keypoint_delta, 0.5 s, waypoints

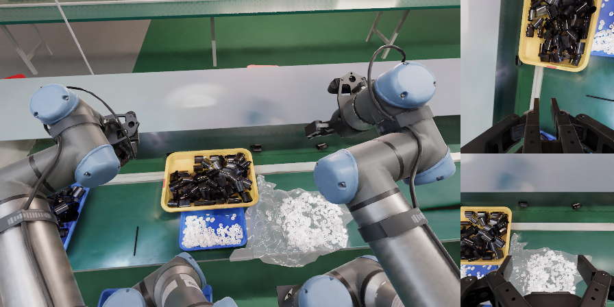R 265 495 478, -5 87 49, 100 1 9, 88. L -310 558 467, 4 92 39, 22 37 -90, 18. Camera 908, 0 77 64, 100 1 0

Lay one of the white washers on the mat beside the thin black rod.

L639649522474509447550523438
